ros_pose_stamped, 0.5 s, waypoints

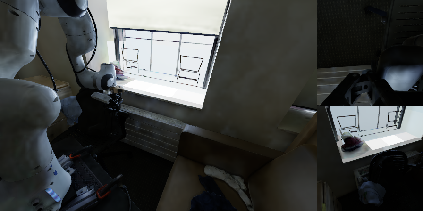R 448 297 -21, 0 2 -100, -20 98 2, 49. Camera 26 -420 498, 70 52 -48, 63 -78 7
pose: {position: {x: 0.4482, y: 0.2969, z: -0.0205}, orientation: {x: -0.102, y: 0.995, z: 0.009, w: 0.002}}
gripper: {position: 0.0489}

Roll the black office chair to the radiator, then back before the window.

pose: {position: {x: 0.5180, y: 0.2619, z: -0.0323}, orientation: {x: -0.205, y: 0.979, z: 0.002, w: 0.000}}
gripper: {position: 0.0096}
